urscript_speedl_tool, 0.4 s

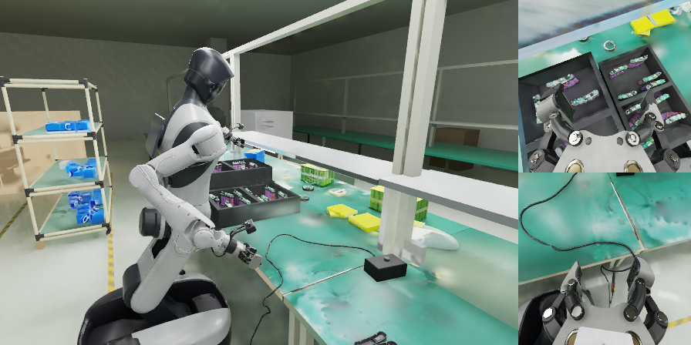R -5 618 1019, 85 50 18, 21 0 -98, 87. L -105 315 1975, 82 56 6, 8 -1 -100, 121. Camera 714, 0 25 97, 100 0 0

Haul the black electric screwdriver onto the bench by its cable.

speedl(in_tool([-0.158, 0.091, -0.068, -0.16, 0.07, 0.10]), a=5) # right
rq_move(83) # right
speedl(in_tool([0.000, 0.000, 0.000, 0.00, 0.00, 0.00]), a=5) # left
rq_move(0) # left
